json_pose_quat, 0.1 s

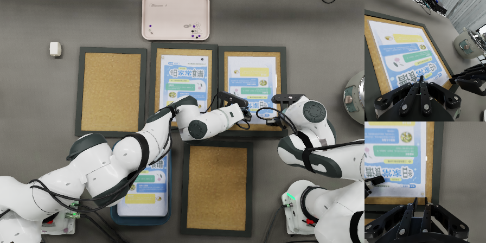R 310 -406 57, -2 0 -100, 1 -100 0, 26. L 372 -281 43, 29 -65 -70, -44 -75 50, 0. Camera 209 -1 1267, 9 0 -100, 0 -100 0
{"right": {"position": [0.310, -0.406, 0.057], "rotation": [0.001, -1.000, -0.003, 0.009], "gripper": 0.026}, "left": {"position": [0.372, -0.281, 0.043], "rotation": [0.316, 0.909, -0.164, 0.219], "gripper": 0.000}}

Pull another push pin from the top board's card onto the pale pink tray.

{"right": {"position": [0.327, -0.409, 0.049], "rotation": [-0.001, -1.000, 0.001, -0.002]}, "left": {"position": [0.371, -0.279, 0.036], "rotation": [0.313, 0.910, -0.164, 0.218]}}
